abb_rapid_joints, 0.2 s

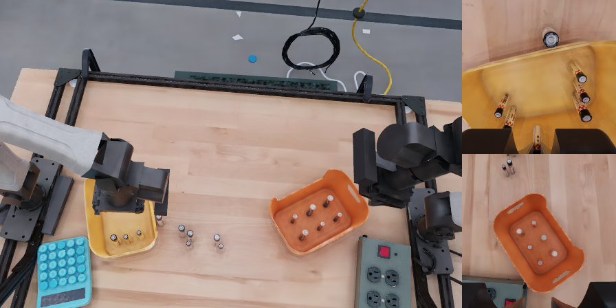R joints -7 55 60 -68 0 0, 6 -280 194, 1 45 -89, 100 -3 0, 33. L joints 2 91 57 -64 0 -9, -22 278 81, 1 14 -99, -100 -8 -2, 7. Camera -307 -7 967, 44 1 -90, 7 -100 2
T_ROB_R: MoveAbsJ [-7.3,55.4,60.5,-68.2,-0.3,-0.3], vmax, fine, tool0;
T_ROB_R: g_MoveTo 32.6;
T_ROB_L: MoveAbsJ [1.8,90.5,56.6,-64.0,0.3,-8.9], vmax, fine, tool0;
T_ROB_L: g_MoveTo 7.3;

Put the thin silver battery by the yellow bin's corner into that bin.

T_ROB_R: g_MoveTo 32.1;
T_ROB_L: MoveAbsJ [3.0,89.7,52.8,-57.7,0.6,-10.1], vmax, fine, tool0;
T_ROB_L: g_MoveTo 0.0;
